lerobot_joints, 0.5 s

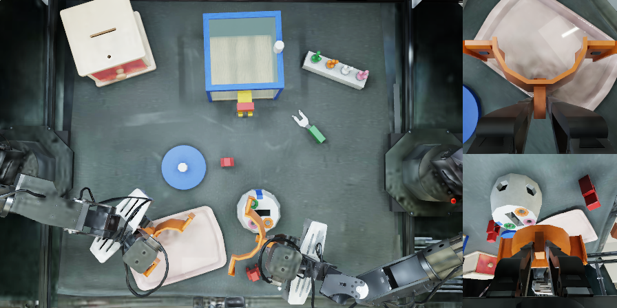R joints 36 -3 31 -47 45 84, -147 -86 136, 18 61 -77, -95 30 1, 12. L joints -19 -12 49 -15 29 29, -127 178 79, -26 -35 -90, -80 61 -1, 12. Camera 0 -2 870, 5 0 -100, 1 -100 0
{"right_j1.pos": 36.0, "right_j2.pos": -2.6, "right_j3.pos": 30.9, "right_j4.pos": -46.7, "right_j5.pos": 44.9, "right_j6.pos": 84.0, "right_grip.pos": 19, "left_j1.pos": -19.3, "left_j2.pos": -12.2, "left_j3.pos": 49.4, "left_j4.pos": -14.5, "left_j5.pos": 29.0, "left_j6.pos": 28.7, "left_grip.pos": 19}

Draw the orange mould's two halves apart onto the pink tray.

{"right_j1.pos": 37.1, "right_j2.pos": 31.9, "right_j3.pos": -10.0, "right_j4.pos": -45.1, "right_j5.pos": 60.3, "right_j6.pos": 92.9, "right_grip.pos": 0, "left_j1.pos": -19.8, "left_j2.pos": -13.1, "left_j3.pos": 50.7, "left_j4.pos": -16.1, "left_j5.pos": 29.6, "left_j6.pos": 30.6, "left_grip.pos": 0}
